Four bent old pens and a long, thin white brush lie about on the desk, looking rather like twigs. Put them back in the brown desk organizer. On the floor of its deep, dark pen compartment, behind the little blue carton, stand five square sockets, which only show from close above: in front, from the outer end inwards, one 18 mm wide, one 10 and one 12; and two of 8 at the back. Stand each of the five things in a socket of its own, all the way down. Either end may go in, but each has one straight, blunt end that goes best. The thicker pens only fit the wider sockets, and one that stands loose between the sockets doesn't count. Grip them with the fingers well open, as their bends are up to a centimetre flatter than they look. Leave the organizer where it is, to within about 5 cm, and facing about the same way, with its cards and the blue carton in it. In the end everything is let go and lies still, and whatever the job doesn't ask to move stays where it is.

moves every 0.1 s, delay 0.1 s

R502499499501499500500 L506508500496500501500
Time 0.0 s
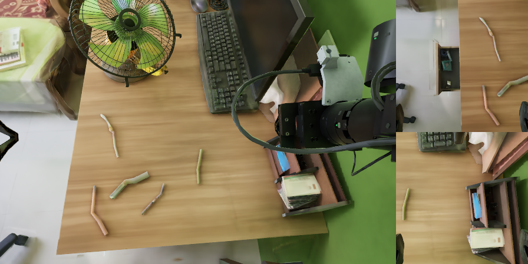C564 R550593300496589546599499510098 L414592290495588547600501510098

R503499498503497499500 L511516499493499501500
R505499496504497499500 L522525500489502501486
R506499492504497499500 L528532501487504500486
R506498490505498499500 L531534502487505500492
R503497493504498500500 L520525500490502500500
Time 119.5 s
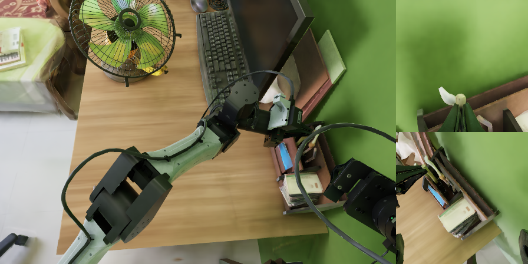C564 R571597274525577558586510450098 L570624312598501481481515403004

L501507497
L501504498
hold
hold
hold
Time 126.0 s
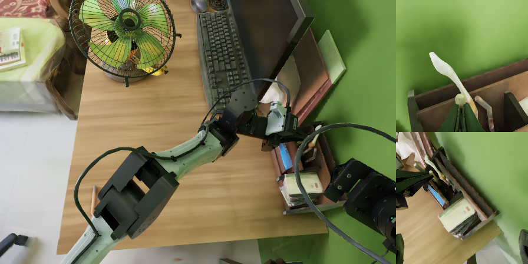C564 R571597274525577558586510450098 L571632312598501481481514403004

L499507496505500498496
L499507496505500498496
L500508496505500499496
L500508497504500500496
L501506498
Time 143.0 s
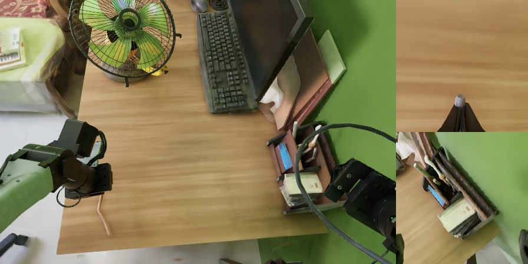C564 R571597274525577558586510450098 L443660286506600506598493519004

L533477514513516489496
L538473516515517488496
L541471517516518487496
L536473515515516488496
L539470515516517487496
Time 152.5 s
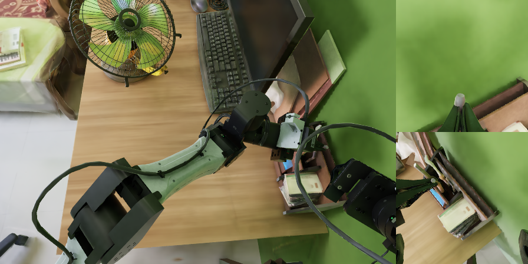C564 R571597274525577558586510450098 L571618300598504481480528406004

hold
L500497500
L500497500
L500498500
L500498500
L500498500
L500498500
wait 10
L500498501
L500498502
L500498503
L500498504
L499499504
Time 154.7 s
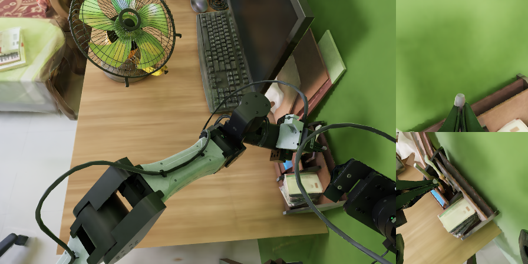C564 R571597274525577558586510450098 L572619300598504481480528406004

L499500503
L499502503
L500502502
L500502502
L500502502
L500502502
L500503501
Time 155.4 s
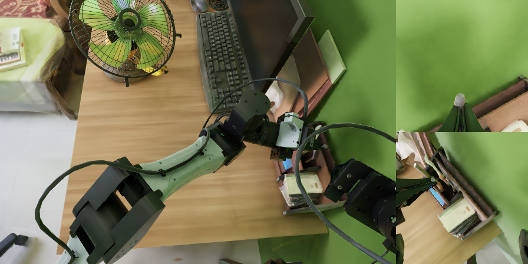C564 R571597274525577558586510450098 L571618301598504481480528406004

L500504501
L501504500
L501503500
hold
hold
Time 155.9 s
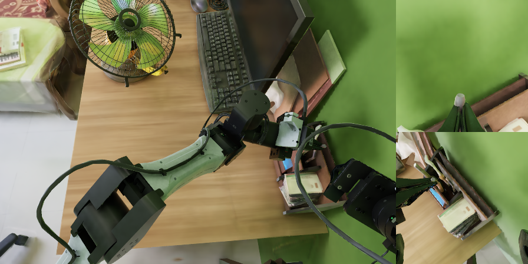C564 R571597274525577558586510450098 L571620301598504481480527406004

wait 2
L500500500
L500502500
L500503500
L500505500
L500506500
L500506500
L500506500
L500506500
L500506500
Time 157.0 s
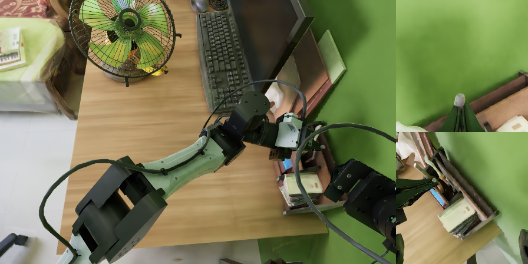C564 R571597274525577558586510450098 L571621301598505481480527406004

L500507500
L500509500
L500510500
L500511500
L500511499
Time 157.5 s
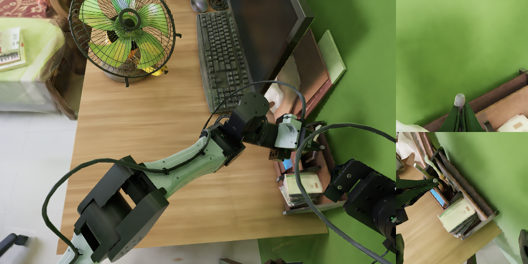C564 R571597274525577558586510450098 L572622301598504481480527406004

L499508499
L499506499
L499505499
L499505499
L499505499
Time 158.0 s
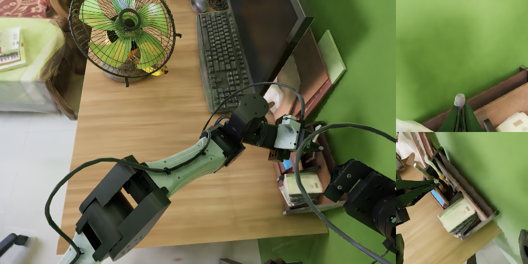C564 R571597274525577558586510450098 L572623302598504481480527406004

L499505499
L499506499
L499506499
L500504499
hold
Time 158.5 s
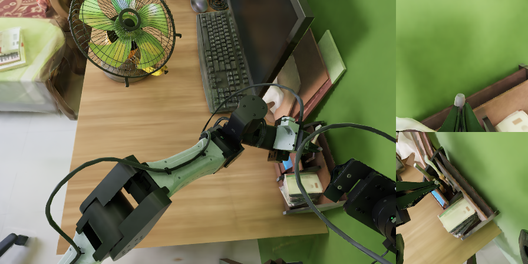C564 R571597274525577558586510450098 L572624301598504481480528406004

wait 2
L500504500
L499507499
L499510499
L499512499500500500496
L499514499500500500496
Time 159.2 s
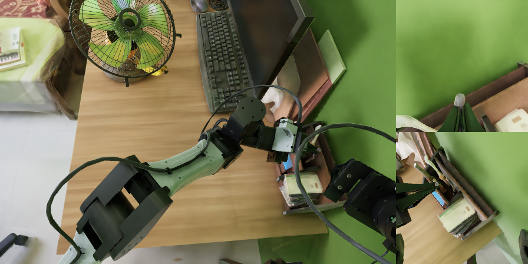C564 R571597274525577558586510450098 L571625301598503481480529406004

L499514499
L499511499500500499496
L499509500
L500505500
hold
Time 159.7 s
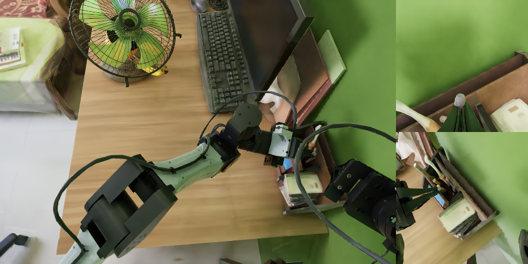C564 R571597274525577558586510450098 L571630301598503481481530407004

hold
hold
L500499500500500500518
L500499500500500500518
L500499500500500500514
hold
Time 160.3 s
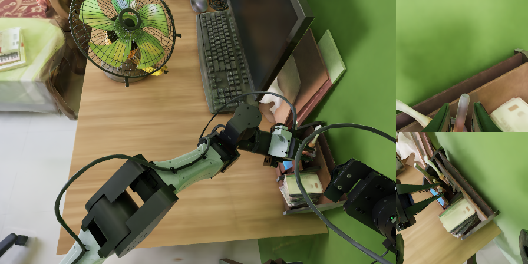C564 R571597274525577558586510450098 L571630301598503481481530407021

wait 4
L498499501
L496498501
L488493502
L480487503
L473476504
L471459504503502497500
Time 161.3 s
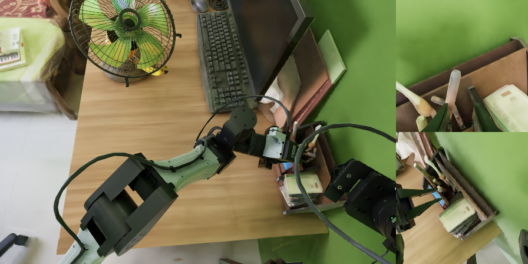C564 R571597274525577558586510450098 L567636301598506481480525405021

L468442504505502495500
L465438502505502494500
L474453499504502496500
L485469497503502497500
L495482495
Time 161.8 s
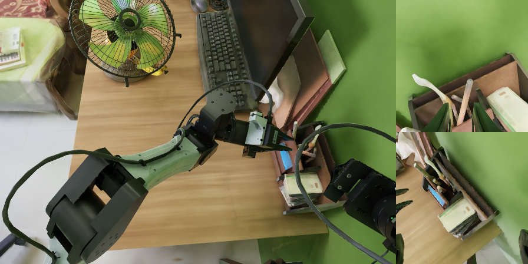C564 R571597274525577558586510450098 L556623304598503482482528406021

L498488494
L498487494
L499487494
L499487495
L499487497
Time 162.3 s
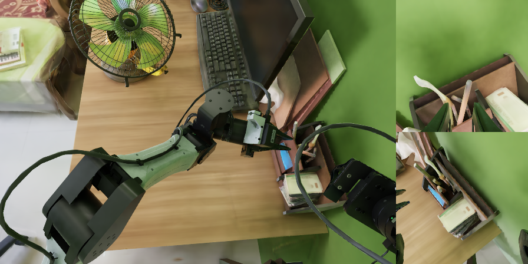C564 R571597274525577558586510450098 L555622304598503481481528406021

L499490498
L500495499
hold
L500503501
L500503501
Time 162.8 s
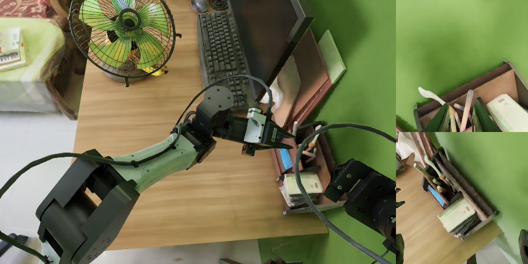C564 R571597274525577558586510450098 L555618303598502480481530407021

L500502501
L500502500
hold
L500502501
hold
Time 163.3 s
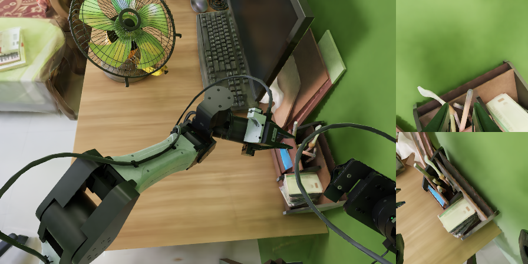C564 R571597274525577558586510450098 L555619303598502480481530407021

hold
hold
hold
hold
hold
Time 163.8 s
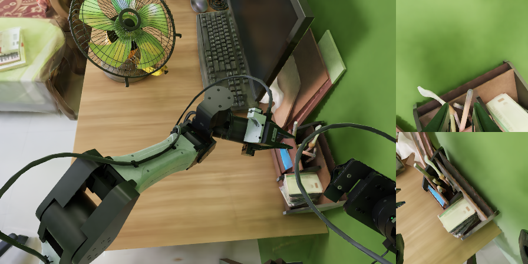C564 R571597274525577558586510450098 L555619303598502480481530407021

hold
hold
hold
hold
hold
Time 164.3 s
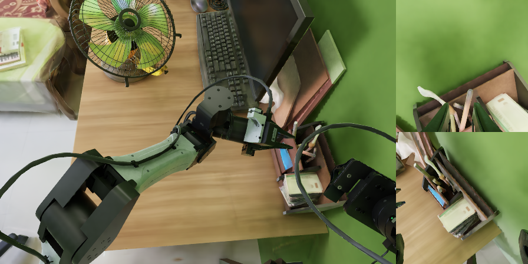C564 R571597274525577558586510450098 L555619303598502480481530407021

done
